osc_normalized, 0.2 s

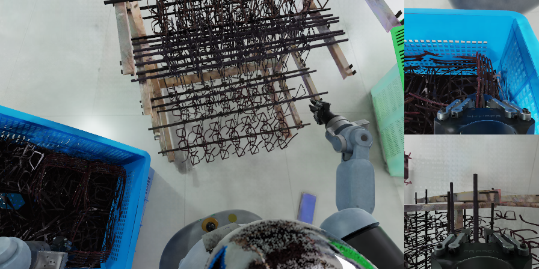R 435 -571 493, 79 -19 -59, -58 8 -81, 25. L 211 438 532, -1 -2 -100, -90 44 0, 13. Camera 122 37 1389, 35 -13 -93, -35 -94 0

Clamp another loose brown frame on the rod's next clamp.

[0.000, 0.000, 0.000, 0.000, 0.000, 0.000, 0.49, 0.021, -0.011, -0.027, 0.000, 0.000, 0.000, 0.75]
